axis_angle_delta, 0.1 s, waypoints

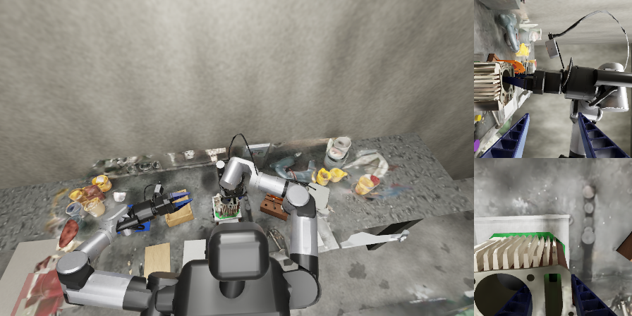R 433 -20 146, 17 2 -98, 12 -99 0, 40. L 390 180 275, 38 -93 0, 0 0 100, 56. Camera -106 -21 1155, 62 -2 -78, -5 -100 -1

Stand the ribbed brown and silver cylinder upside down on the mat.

right position: 0.1 -0.1 3.2; rotation: -0.78 -0.06 0.63 0.3; gripper: 0.0
left position: 0.0 0.0 0.0; rotation: -0.31 0.68 0.67 0.1; gripper: 5.6
